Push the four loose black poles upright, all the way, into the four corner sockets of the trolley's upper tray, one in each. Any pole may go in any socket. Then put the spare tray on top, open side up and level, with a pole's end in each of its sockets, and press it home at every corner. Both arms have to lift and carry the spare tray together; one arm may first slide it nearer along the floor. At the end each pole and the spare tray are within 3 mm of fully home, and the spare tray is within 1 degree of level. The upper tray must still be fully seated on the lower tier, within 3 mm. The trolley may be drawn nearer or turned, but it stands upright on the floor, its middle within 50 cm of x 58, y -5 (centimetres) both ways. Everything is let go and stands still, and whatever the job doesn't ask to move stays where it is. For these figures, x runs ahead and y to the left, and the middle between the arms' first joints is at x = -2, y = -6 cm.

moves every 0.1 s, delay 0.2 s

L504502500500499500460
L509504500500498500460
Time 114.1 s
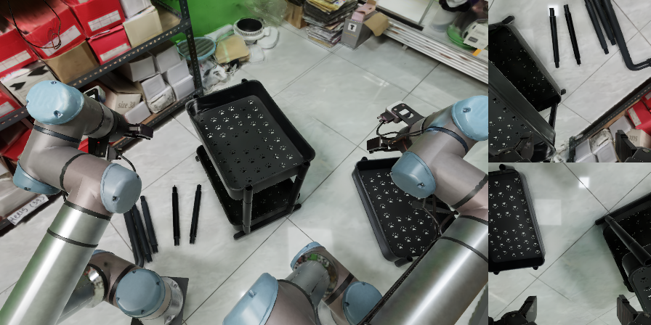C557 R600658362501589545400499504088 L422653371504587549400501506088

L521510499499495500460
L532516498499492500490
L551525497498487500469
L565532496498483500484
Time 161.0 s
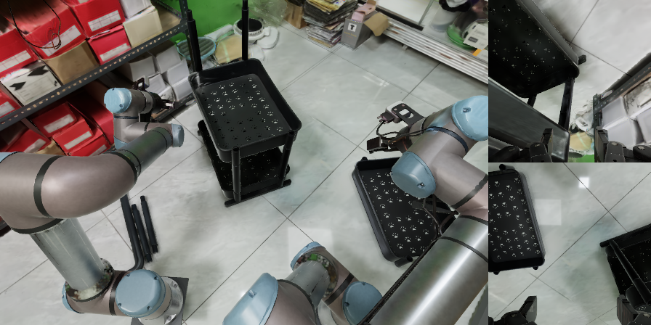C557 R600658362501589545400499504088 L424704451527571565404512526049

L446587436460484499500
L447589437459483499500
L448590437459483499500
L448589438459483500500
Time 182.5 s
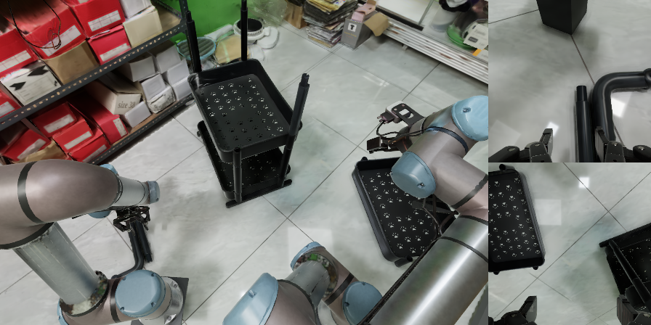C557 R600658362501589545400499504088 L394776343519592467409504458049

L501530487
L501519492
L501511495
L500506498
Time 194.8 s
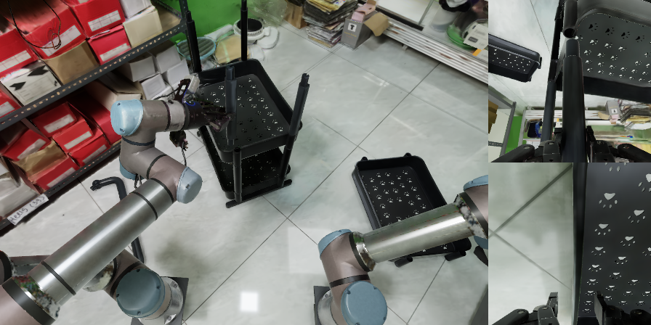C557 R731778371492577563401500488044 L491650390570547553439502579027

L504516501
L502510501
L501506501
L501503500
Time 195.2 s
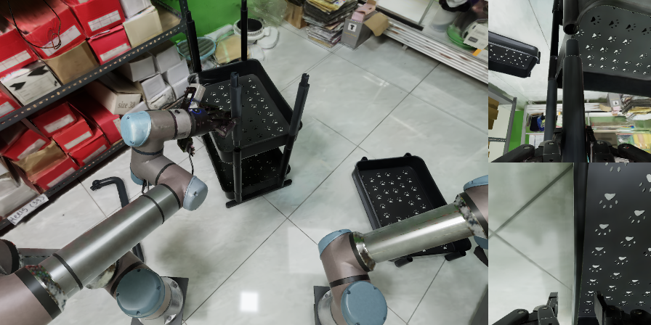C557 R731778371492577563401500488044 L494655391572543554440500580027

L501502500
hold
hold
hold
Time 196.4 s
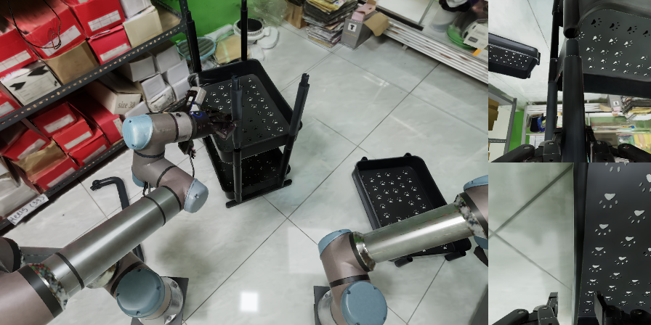C557 R731778371492577563401500488044 L494657391572543554440499580027

L499512499
L499512499
L500511500
L501509501
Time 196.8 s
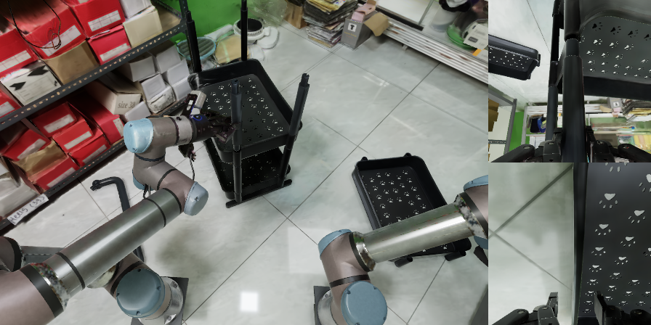C557 R731778371492577563401500488044 L494660390572543554440499580027

L502508502
L502507502
L502507502
L501507501
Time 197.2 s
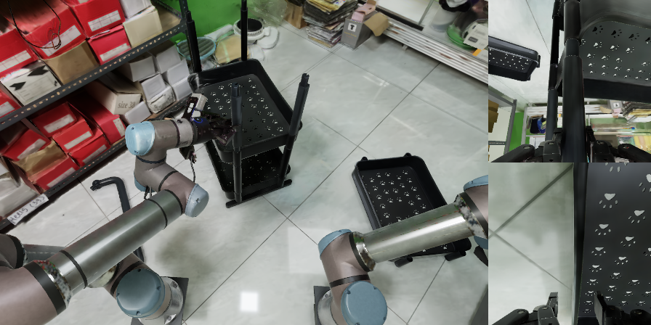C557 R731778371492577563401500488044 L494662390572543554440499580027

L500510500
L500512499
L499514499
L500515499
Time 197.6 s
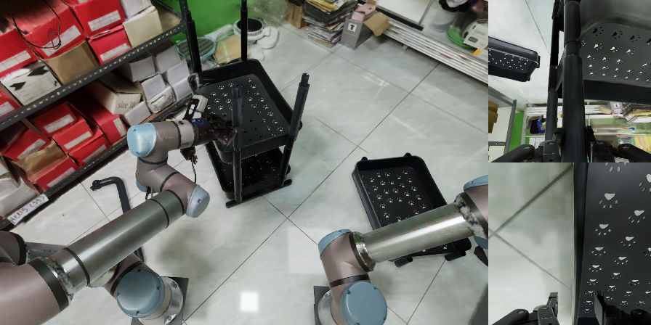C557 R731778371492577563401500488044 L494664390572543554440499580028

L500512500
L500512500
L500512500
L500512500
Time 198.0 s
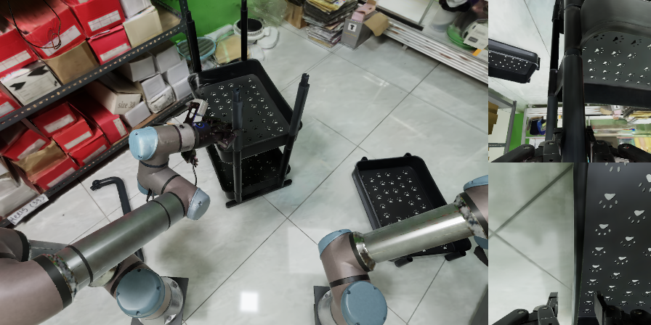C557 R731778371492577563401500488044 L494668390572543554440499580028

L500511500
L500511500
L500508500
L499506500
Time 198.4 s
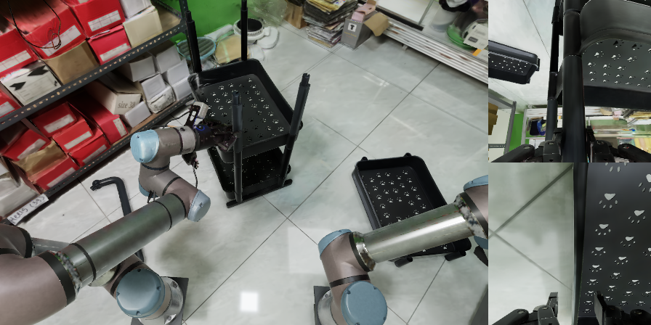C557 R731778371492577563401500488044 L494670390572543555440499580027

L499503500
L499502500
L499502500
L499502500
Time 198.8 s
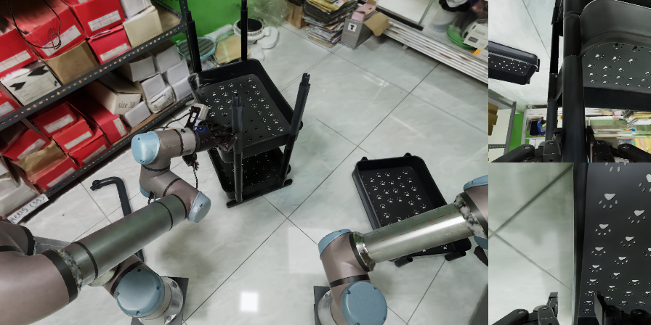C557 R731778371492577563401500488044 L495671390572543555440499580027

L499502500
L499502500
L499502500
R500503503 L499502500
R499506506 L499502500
R498512510501500500500 L499502500
R497517514 L499502500
R497520516 L499502500
R497521517 L499502500
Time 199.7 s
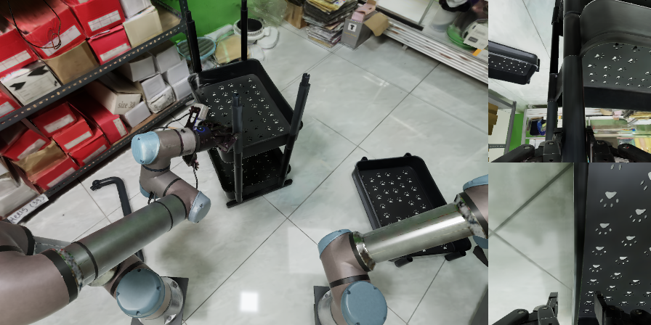C557 R731779372492577563401500488044 L495671390572543555440499580027

R498521517 L499502500
R498521517 L499502500
R498518515 L499502500
R498515512 L499502500
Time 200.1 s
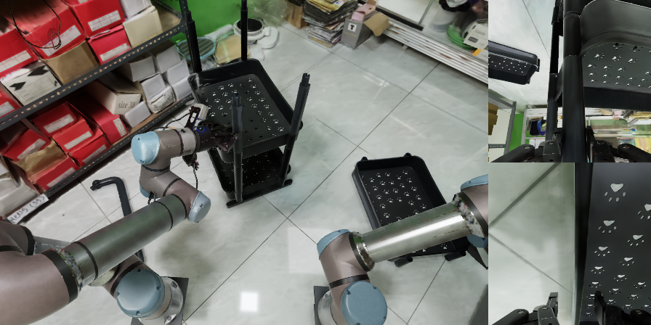C557 R731784375493577564401500488044 L495671390572543555440499580027

R498511509 L499502500
R499507505 L499502500
R499505503 L499502500
R500503502 L499502500
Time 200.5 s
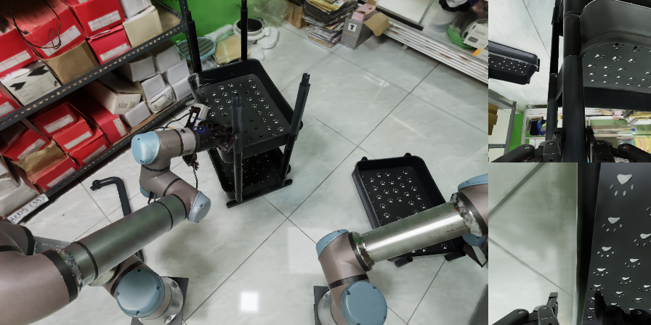C557 R730787378492576564401500488044 L495671390572543555440499580027

R500502501 L499502500
R500502501 L499502500
L499502500
L499502500
L499502500
L499502500
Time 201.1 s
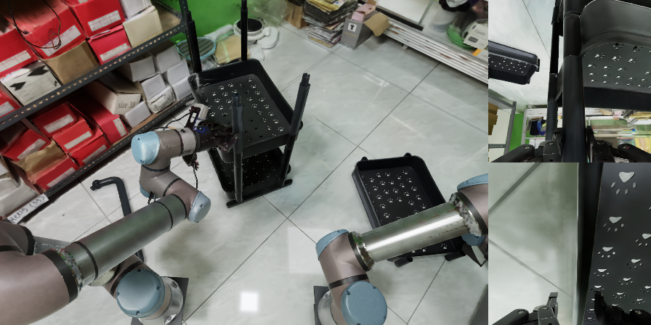C557 R730788379492576564401500488044 L495671390572543555440499580027

L499502500
L499502500
R500499500500501500460 L499502500500500500516
R500499500500501500460 L499502500500500500516
R500499500500501500460 L499502500500500500516
L499502500499500500516
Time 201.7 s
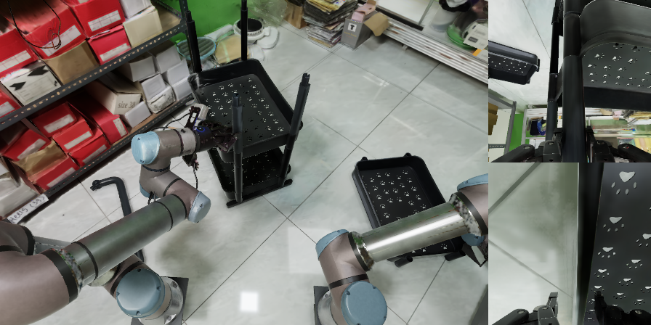C557 R730788379493576564401500488044 L495671390572543555440499580027

R499500500500500500472 L496499497499500500514
R500499500500500500488 L492495494
R496497500500501500490 L481488484
R493495500500502500490 L470481476
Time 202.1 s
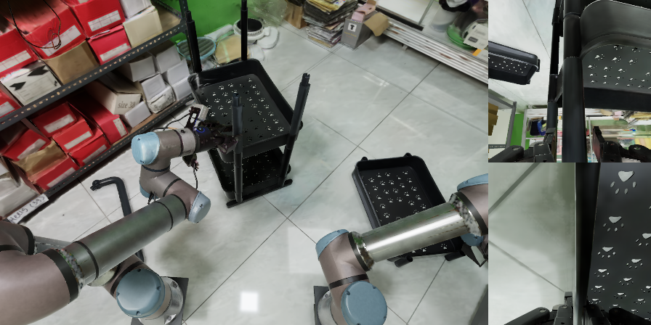C557 R730788379493576564401500489011 L494672390572543554440500580043

R484495501500505500490 L471480459496497504500
R475495501500508500490 L475480444492495507500
R463496502500513500490 L505494437484490514500
R453497503500516500490 L533508433477487519500
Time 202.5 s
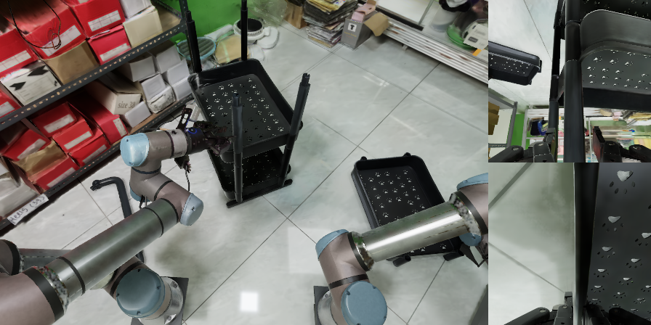C557 R728788379494576564400500491011 L489668385571544554439500580044

R445498503500518500490 L557521433472484524500
R440498504500520500490 L572526433470482527500
R437498504501521500490 L582527438470484529500
R434498504501521500490 L589525443471487529500
